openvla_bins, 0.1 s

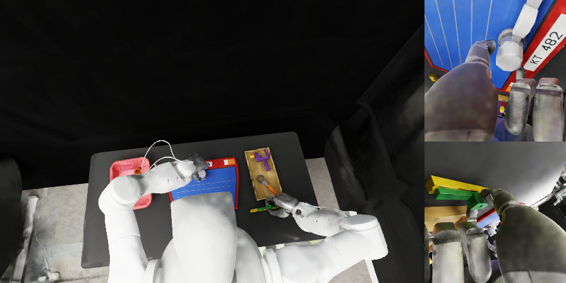R 283 333 1246, -49 44 75, 15 89 -43, 15, tips -46 -82 193, -43 -106 194, -26 -77 96, -8 -80 90, 10 -87 79. L -57 165 1284, -1 46 89, 41 -81 42, 54, tips -53 65 196, -51 127 197, -25 79 99, -6 81 93, 14 87 83. Camera 1295, -1 -43 -90

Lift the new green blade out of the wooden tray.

128 128 128 128 128 128 0 128 128 128 128 128 128 128 128 128 128 128 128 128 128 128 128 126 123 128 128 128 149 128 128 128 128 128 128 128 128 128 128 128 128 128 128 128
